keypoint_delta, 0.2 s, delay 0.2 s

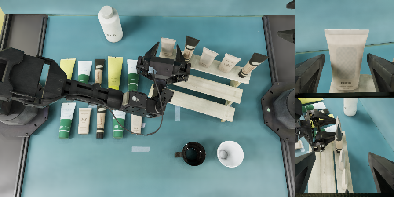R 257 374 258, -79 50 35, 41 0 91, 62. L 43 609 333, 19 13 97, 98 -2 -19, 52. Camera 778, -3 96 27, 100 3 0

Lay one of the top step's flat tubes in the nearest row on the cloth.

R500500500500500500500500500 L500510499505503499496500501
